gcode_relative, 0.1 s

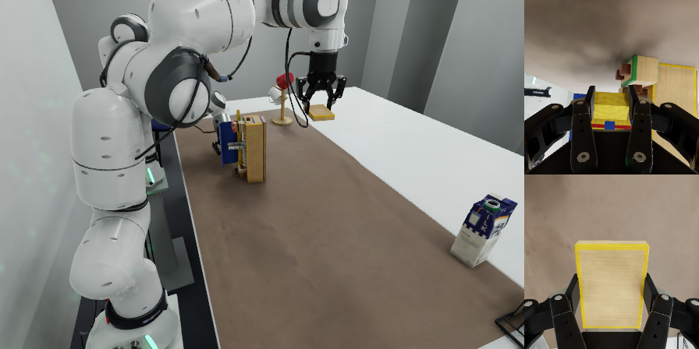R 562 -198 368, 0 0 -100, 99 -16 0, 64. L 368 161 55, -3 -85 -53, 100 1 -7, 39. Camera 146 -903 647, 28 80 -53, 95 -33 0

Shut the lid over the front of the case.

T1 G91 G1 X0.0 Y0.0 Z0.0 A0.0 B0.0 C0.0 S23.7
T2 G91 G1 X-0.1 Y-0.6 Z-0.5 A0.0 B0.0 C0.0 S0.1
